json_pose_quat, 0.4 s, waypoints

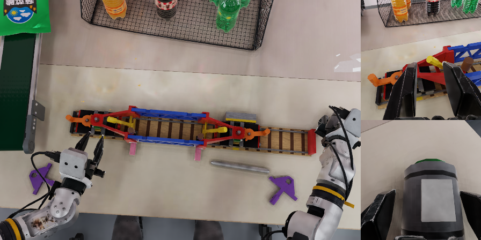R 360 -439 25, 60 -37 -71, -53 -85 -1, 69. L 282 171 138, 94 -21 -27, -23 -97 -6, 26. Camera 139 -29 850, 26 1 -97, 3 -100 0
{"right": {"position": [0.360, -0.439, 0.025], "rotation": [0.099, 0.888, -0.257, 0.369], "gripper": 0.069}, "left": {"position": [0.282, 0.171, 0.138], "rotation": [0.047, 0.789, -0.110, 0.602], "gripper": 0.026}}

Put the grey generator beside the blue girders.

{"right": {"position": [0.360, -0.441, 0.022], "rotation": [0.105, 0.889, -0.251, 0.368], "gripper": 0.027}, "left": {"rotation": [0.046, 0.790, -0.111, 0.602]}}
